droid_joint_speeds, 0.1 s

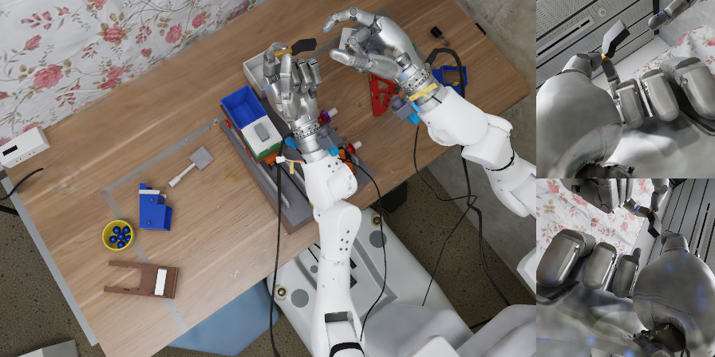R joints -46 -23 -11 -148 23 -39 -18, 526 -34 584, 37 91 17, -93 37 6, 35, tips -63 -139 237, -59 -183 237, -29 -143 139, -8 -143 134, 11 -149 126. L joints 45 3 31 -116 -67 -18 15, 555 39 585, 10 -20 97, 91 -39 -17, 3, tips -57 160 215, -58 173 217, -33 153 124, -12 156 120, 8 161 112. Camera 275 271 1205, 20 -14 -97, -58 -81 0

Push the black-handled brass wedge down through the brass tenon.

[0.15, 0.08, -0.19, 0.02, -0.07, -0.13, -0.11, 0.61, 0.000, 0.000, 0.000, 0.000, 0.000, 0.000, 0.000, 0.000, 0.000, 0.000, 0.000, 0.000, 0.000, 0.000, 0.000, 0.00, 0.00, 0.00, 0.00, 0.00, 0.00, 0.00, 1.00, 0.000, 0.000, 0.000, 0.000, 0.000, 0.000, 0.000, 0.000, 0.000, 0.000, 0.000, 0.000, 0.000, 0.000, 0.000]
